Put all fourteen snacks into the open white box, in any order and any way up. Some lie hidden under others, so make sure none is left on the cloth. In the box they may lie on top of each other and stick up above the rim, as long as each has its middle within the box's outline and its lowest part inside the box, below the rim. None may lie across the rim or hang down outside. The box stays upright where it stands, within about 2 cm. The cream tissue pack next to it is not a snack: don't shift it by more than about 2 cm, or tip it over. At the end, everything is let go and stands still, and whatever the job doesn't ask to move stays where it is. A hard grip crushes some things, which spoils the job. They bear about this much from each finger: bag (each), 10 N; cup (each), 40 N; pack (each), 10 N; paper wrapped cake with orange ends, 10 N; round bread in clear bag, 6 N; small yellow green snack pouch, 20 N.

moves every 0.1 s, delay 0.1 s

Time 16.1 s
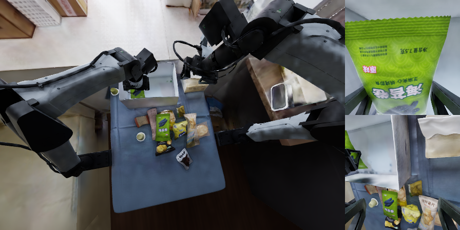C578 R526593310464593510593536504092 L461627320476594525597522513074

R486520470497502492500 L492525496496499504500
R487524470497503491500 L492524496496499504519
R487524469497503490500 L492520496496499504519
R486523468497502490500 L495513498497499503510
R486522468497502489500 L498505500
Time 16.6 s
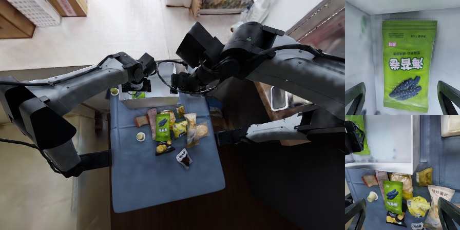C578 R516598296470595506595530506092 L459632319473594522596525513092

R484518469498503490500
R482513471499503492500
R481512471499503492500 L500490501
R481513470499503492500 L500482501
R481514470499502492500 L502475503
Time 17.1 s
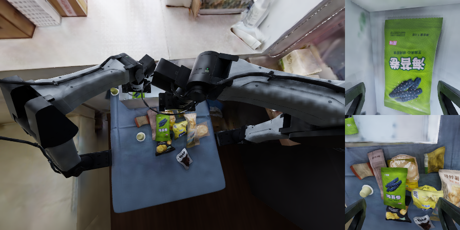C578 R507606282481598501598518506092 L458633318471593520595527513092

R483513472500502493500 L505463505503502497500
R484512475500502494500 L505454505504504495500
R486511477500503495500 L505447505504506494500
R489509481501502495500 L505437506505508492500
R492508485501502496500 L506431506506510491500
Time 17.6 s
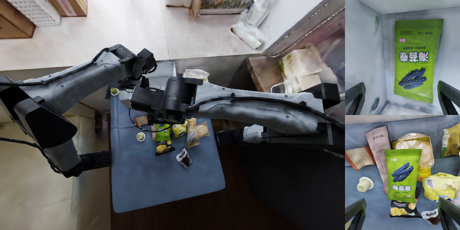C578 R499611270489599498599511506092 L457625318470593519595529511092

R493507488501502497500 L506431503505511490500
R497504493501502497500 L506447502504510491500
R500503497502501497500 L502452498504510491505
R502502499 L498455494503510492505
R502502500 L496453492503510493500
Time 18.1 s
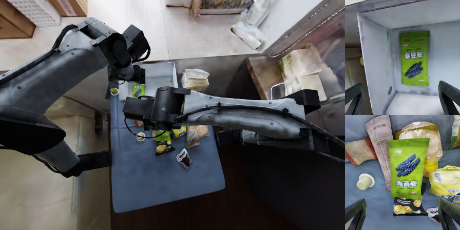C578 R496612266491600498599509505092 L457609319477594524597522504096

R503502500 L497456492503510493500
R503502500 L499472493503509494500
R502502500 L500484494503507494500
L498493492501506495500
L498497493500505496500
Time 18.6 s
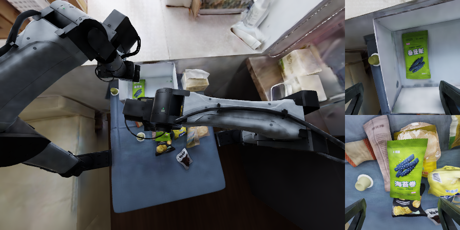C578 R497613266492600499600508505092 L455601318483595527598519498097

L499496493501505496500
L500495494502505496500
L500493493502505495500
L499492494502505495500
L500491494501504496500
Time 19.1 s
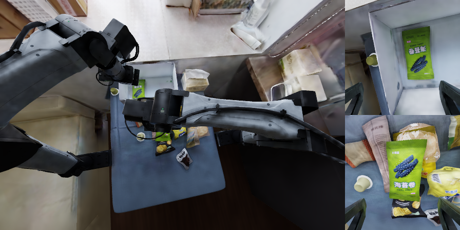C578 R497613266493600500600507505092 L453606317484595527598518495097

L502489495501504496500
L503487496501504496500
L503487496501503496500
L503487497502503496500
L503487497502503496500
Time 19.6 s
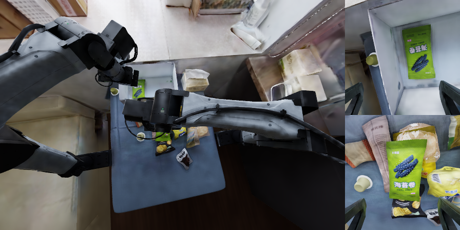C578 R497613266493600500600507505092 L453606316485595527598518494097

L502489497502503497500
L502493498
L501499499
L501502500
L501502500
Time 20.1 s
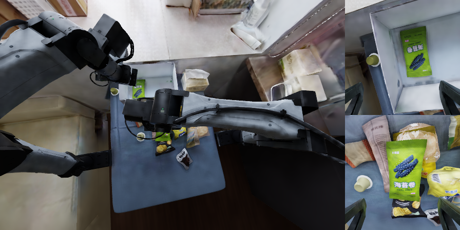C578 R497613266493600500600507505092 L453602315488595529599515492097

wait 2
R499513502499500501500 L493498495499496498500
R499526504499501502500 L485494490498493496500
R503540505 L476487484498487491500
R509546506499501498500 L470481481498482487500
R508541504 L469480478496478485500
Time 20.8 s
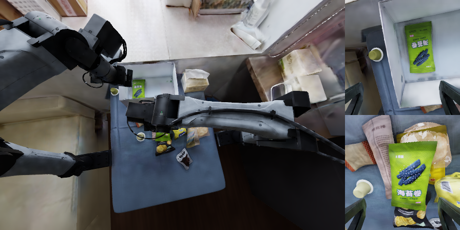C578 R495621266489599500599511505092 L448601312491596526599510498097

R510539503499500497500 L471484477494477485500
R509532503499500497500 L474488476493478486500
R510529503498500496500 L475489476493478487500
R509520503498500497500 L478489479494482489500
R509514503499500497500 L481490481495485490500
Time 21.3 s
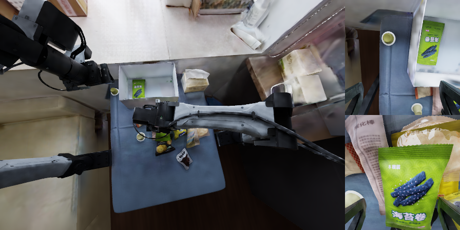C578 R495631266489599500599511505092 L434594305500598521597494525097

R508511503 L490495487495490493500
R508510503 L496499491496494496500
R508510503 L501501495497497498500
R508510503 L501501496497497499500
R507508503 L500501496498497499500
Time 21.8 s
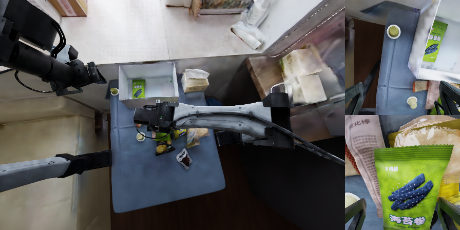C578 R496633267490599500599510504092 L430592301505598519594489534097

R504505502 L500501497498498499500
R501502500499500500495 L500501498
R500501499499500500495 L499501498
R500500499499500500495
R500500500500500500495
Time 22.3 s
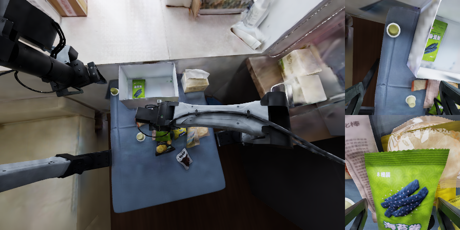C578 R497634267491600500600509504087 L430592301506598518593488535097

R500500500500500500495
R500500500500500500495
R500500500500500500495
R500500500500500500495
R500500500500500500495
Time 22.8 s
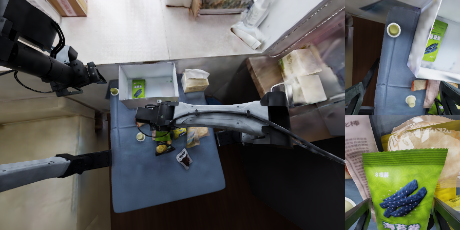C578 R497634267491600499600509504078 L430592301506598518593488536097

R500500500500500500495
R500500500500500500495
R500500500500500500495
R500500500500500500495
R500500500500500500495
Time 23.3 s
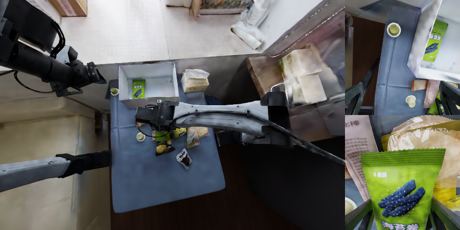C578 R497634267491600499600509504071 L430592300506598517593488536097

R500500500500500500495
R500500500500500500495
R500500500500500500509
R501493500
R501486500
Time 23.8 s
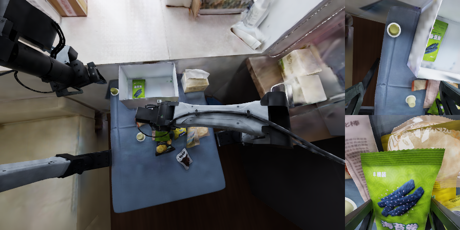C578 R497634267491600499600509504069 L430592300506598517593488536097

R500472500
R498457501
R492446502501500505500
R488442503501500507500
R489445502501500507500
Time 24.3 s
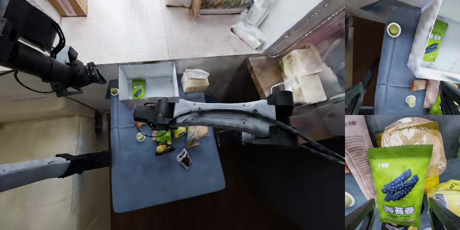C578 R500627267498600498600502504069 L430592300506598517593488536097

R489449502501500508500
R491456502501500508500
R493461501501500507500
R494464501501500507500
R493466501501500507500
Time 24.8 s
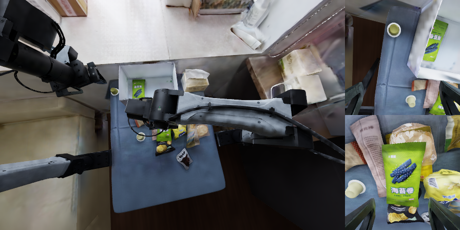C578 R499616267497600498600503504069 L430592300506598517593488536097

R494468501501500507500
R494470501501500506500
R495471501501500506500
R495472501501500506500
R496476501501500505500
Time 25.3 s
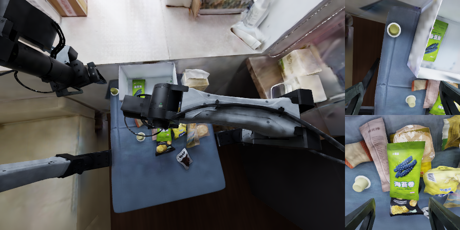C578 R498611267496600498600504504069 L430592300506598517593488536097

R496479501501500505500
R496482501501500505500
R496484501501500505500
R497484501501500505500
R497484501501500505500
R497484501501500504500
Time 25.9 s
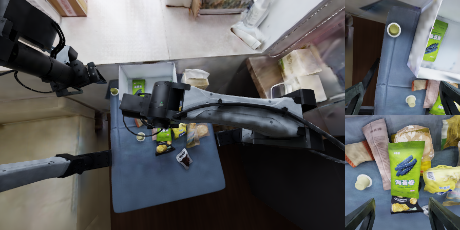C578 R498609267495600499600505504069 L430592300506598517593488536097

R498486501501500504500
R499489501501500503500
R500494500
R500497500
hold
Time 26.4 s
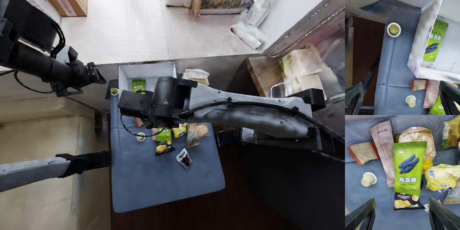C578 R497606267492600499600508504069 L430592300506598517593488536097

hold
R500513495504501499518
R501526490507501498518
R505537483512502495509
R509543474515502491500
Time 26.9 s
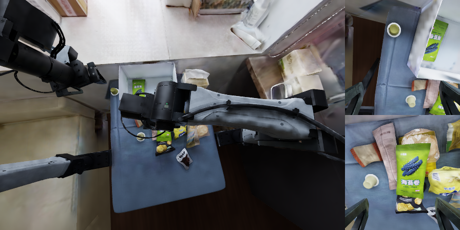C578 R496608267490599503599510505086 L430592300506598517593488536097

R509539475516503492500
R508542481516504493500
R509549486516506492500
R510544492513505492500
R510548499509505492500
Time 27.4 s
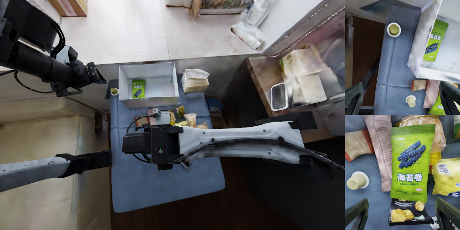C578 R496618256493598519600506506086 L430592300506598517593488536097

R509550505506504493500
R510548507505503493500
R512546506504502492500
R512536504503502492500
R512529503503501492500
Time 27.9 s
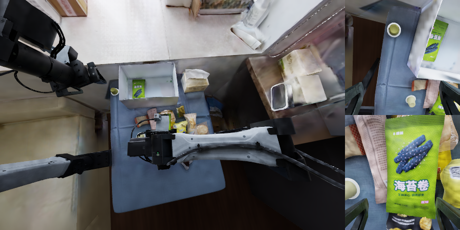C578 R496628256493597523600506505086 L430592300506598517593488536097

R511525502503501493500
R511525502503501493500
R511525502502501493500
R511525502502501493500
R509521501502501494500
R505512501501501497500
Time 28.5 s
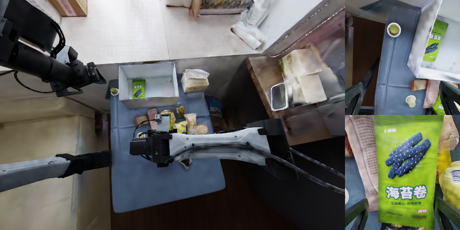C578 R498633256498597525600501504086 L430592300506598517593488536097

R502504501501501499495
R500500500500501500495
R500500500500500500495
R500500500500500500495
R500500500500500500495
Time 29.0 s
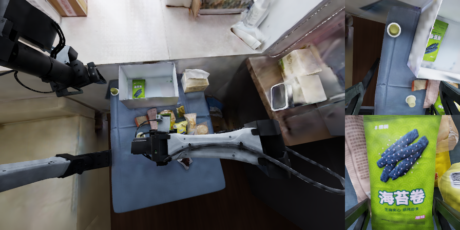C578 R499635257500597525600499503080 L430592300506598517593488536097

R500500500500500500495
R500500500500500500495
R500500500500500500495
R500500500500500500495
R500500500500500500508
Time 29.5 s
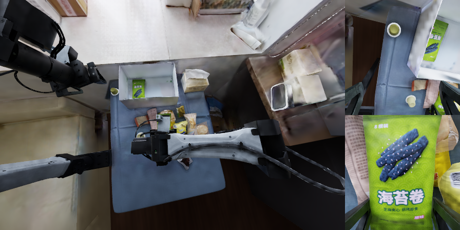C578 R499635257500597525600499503076 L430592300506598517593488536097

R500493499
R500485498
R498470497
R494456495
R489439493500500505500
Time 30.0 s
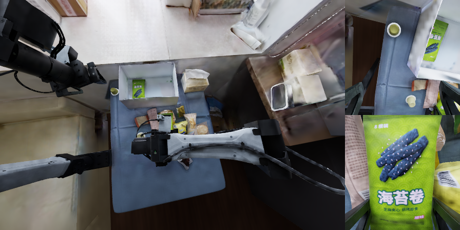C578 R501632257505596526600494503076 L430592300506598517593488536097

R489429491500500506500
R488429490500499508500
R489436491500499508500
R492457493499500506500
R492476495499500505500
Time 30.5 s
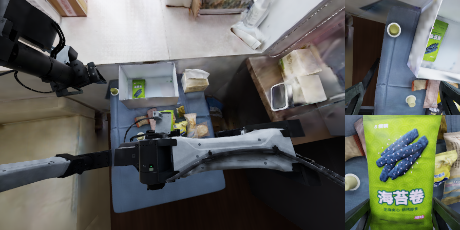C578 R500609255504596526600495503076 L430592300506598517593488536097

R496491497
R497496497
R498495497
R498494497
R498494497
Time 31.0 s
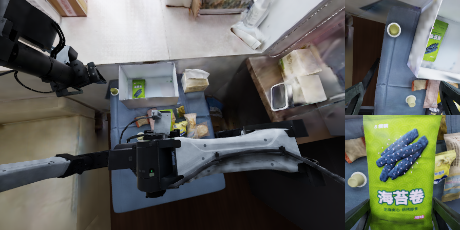C578 R499607255502597526600497502076 L430592300506598517593488536097

R498496497
R499498497
R500499498
hold
hold
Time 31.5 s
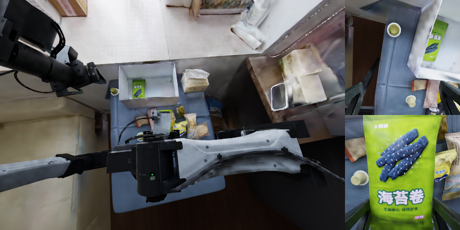C578 R499605254501597526600498503076 L430592300506598517593488536097

hold
R499498510
R498496521500499501500
R496495534
R495493544500498501500
R495491547499497502500
R494492545500495502500
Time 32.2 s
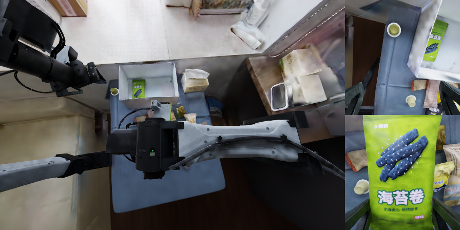C578 R498604263501597526600499501076 L430592300506598517593488536097

R494493544500494503500
R492493545500494504500
R495496532500494502500
R495496533500494503500
R494498536500494504500
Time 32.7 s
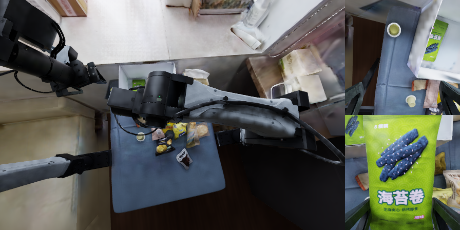C578 R496601280496597526600503503076 L430592300506598517593488536097

R493497541501494505500
R496497533501495503500
R496499533501495503500
R494503537501494503500
R493506542501494503500
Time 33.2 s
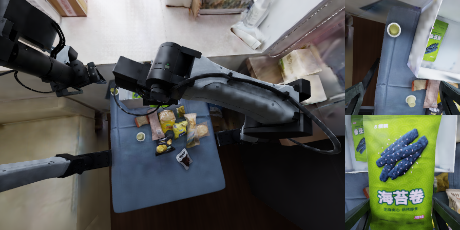C578 R494599293489596527599509507076 L430592300506598517593488536097

R497506534501496501500
R497511532501496501500
R494516532501495501500
R494522536500495501500
R499519528500496499500
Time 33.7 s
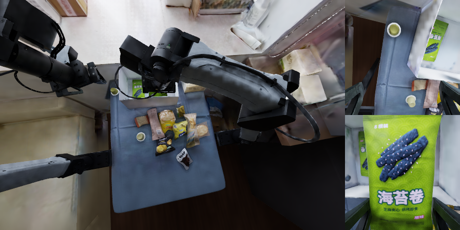C578 R492603307485595528599513510076 L430592300506598517593488536097

R500526522499497498500
R499532517498497497500
R501544516497497495500
R505541510496498494500
R508543507496499493500 L499503503499497500495
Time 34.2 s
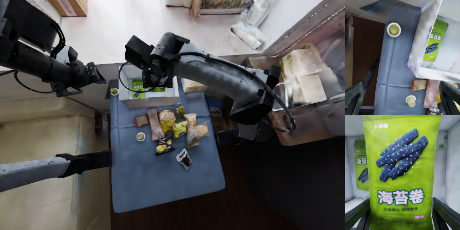C578 R490612315485595528599512511076 L430592300506598517593488536097

R506543505496499494500 L498507505498494500495
R505543503496499494500 L498509506498493500495
R507548502496499493500 L497515509496487499495
R508548502496499494500 L496519512496483498495
R508542502497499495500 L495522515495478498495
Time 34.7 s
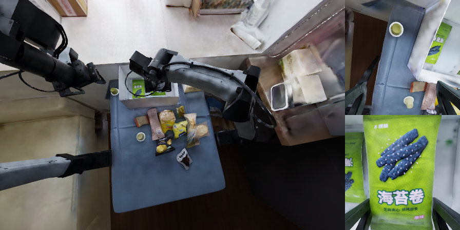C578 R490626316490596525599507511076 L429595301504599515589489543088

R509536501497499496500 L495523516495476498495
R509525502498499497500 L496522515495475498495
R508516502498499497500 L496519516496474498495
R508512502498499497500 L497518516496474498495
R507511503 L497516518497473498495
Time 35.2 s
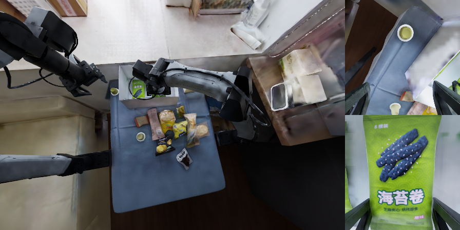C578 R490634316492597524599506511076 L427604305502600507573494568079

R507510503498499498519 L498514520498473498495
R507510503499499498519 L498512522500473498495
R506509502499499498510 L498512523500474499495
R504506500 L498513523500474499495
R502492500 L498514523500475500500
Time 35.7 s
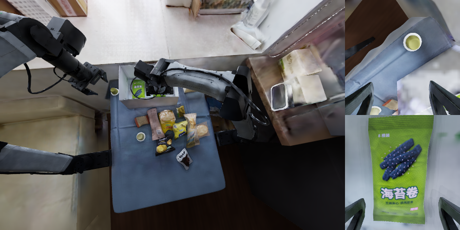C578 R492636317493597523599504511094 L425612309500600499548500588070

R501479500 L498515523500476500500
R501464500501498502500 L498511521501480500500
R495450504503495506500 L499508519502484499500
R496443504504493508500 L499505517502488499500
R497432504506491510500 L501502515503492499500
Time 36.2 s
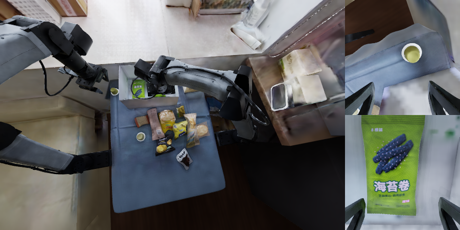C578 R494633316498598520599499514094 L423618313499600495525505597068

R499427504507490512500 L502501513503495499500
R501429503507490511500 L502499511503497499500
R504440501506491509500 L502499511503498499500
R504459499504494506500 L502499511503499499500
R506468497502495504500 L502499511503499500500
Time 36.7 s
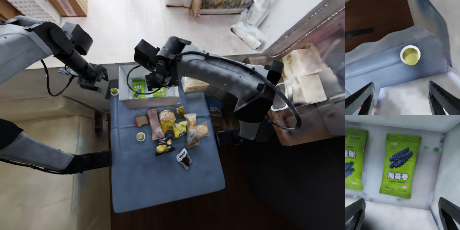C578 R495616317487596525597507525094 L423618314499600496520505598068

R507471497502496503500 L501499508
R508469497502497504500 L501499505
R507467498503497505500 L501500503
R507467498503498505500
R506469498502498505500
